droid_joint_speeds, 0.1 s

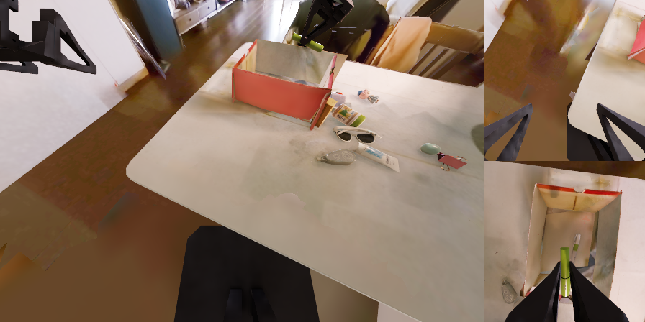R joints -104 32 104 -65 -103 42 65, 665 -136 170, 11 39 -91, 96 -28 0, 14. L joints 85 -74 -65 132 78 56 -89, 477 333 195, 51 0 -86, 1 -100 0, 99. Torso joints 160. Base. Camera 217 26 328, 50 -1 -87, 0 -100 1

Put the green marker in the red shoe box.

[0.02, -0.05, 0.00, 0.09, 0.19, -0.03, -0.03, 1.00, 0.00, 0.00, 0.00, 0.00, 0.00, 0.00, 0.00, 0.01, 0.000, 0.000, 0.000, 0.02]
